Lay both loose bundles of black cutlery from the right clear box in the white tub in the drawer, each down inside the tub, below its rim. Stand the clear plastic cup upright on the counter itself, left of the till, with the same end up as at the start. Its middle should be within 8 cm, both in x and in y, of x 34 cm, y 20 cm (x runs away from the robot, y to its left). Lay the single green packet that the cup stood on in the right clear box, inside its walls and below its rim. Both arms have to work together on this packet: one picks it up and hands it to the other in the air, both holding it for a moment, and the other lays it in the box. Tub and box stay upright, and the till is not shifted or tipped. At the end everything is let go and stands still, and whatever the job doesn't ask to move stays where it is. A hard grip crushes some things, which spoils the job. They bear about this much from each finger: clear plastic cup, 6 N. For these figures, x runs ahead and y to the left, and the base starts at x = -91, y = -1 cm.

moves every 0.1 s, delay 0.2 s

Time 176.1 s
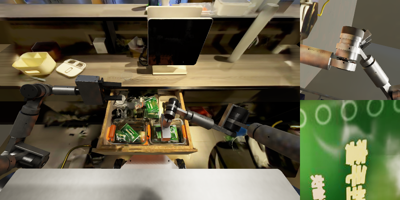C558 R524686298500600499500501600069e594618285 L467602326598519510517404520073e366618260 E500557

hold
hold
hold
hold
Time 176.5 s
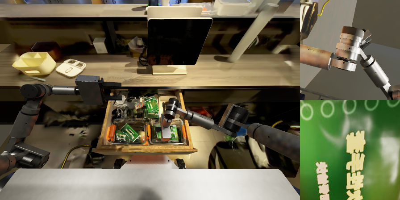C558 R524686298500600499500501600072e593618285 L467602326598519510517404520073e366618260 E500557

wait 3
R499492500e497499501
R495470501e491496505
R492445502e484491510
R494430501e479488513
R499429500e479487513
R503440500e482488511
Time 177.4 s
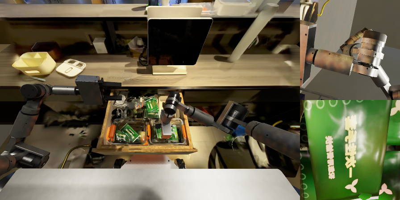C558 R523665299501600499500501600072e588615288 L467602326598519510517404520073e366618260 E500557

R504462500e488492507
R501485500e495497502
R499498500
hold
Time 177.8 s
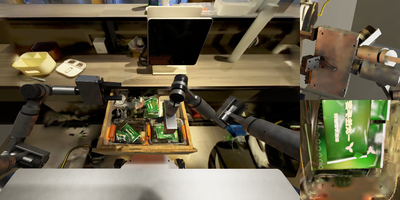C558 R524648299500600500500500600072e583611292 L467602326598519510517404520073e366618260 E500557

hold
hold
hold
hold
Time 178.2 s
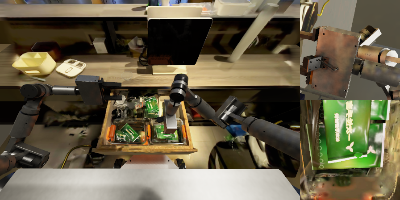C558 R524648299500600500500500600072e583611292 L467602326598519510517404520073e366618260 E500557

hold
hold
hold
hold
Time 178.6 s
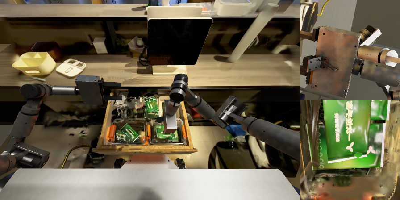C558 R524648299500600500500500600072e583611292 L467602326598519510517404520073e366618260 E500557

hold
hold
hold
hold
